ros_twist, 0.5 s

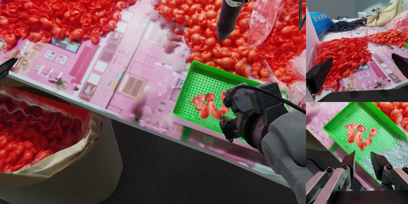R 491 -159 100, 33 29 -90, 73 -68 5, 30. L 420 320 179, 93 -27 -26, -27 -96 3, 100. Camera 155 -135 959, 33 15 -93, 41 -91 0

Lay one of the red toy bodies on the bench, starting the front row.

right_twist: {linear: {x: 0.010, y: 0.023, z: -0.009}, angular: {x: -0.03, y: 0.10, z: 0.09}}
right_gripper: {position: 0.029}
left_twist: {linear: {x: 0.000, y: 0.000, z: 0.000}, angular: {x: 0.00, y: 0.00, z: 0.00}}
left_gripper: {position: 0.100}
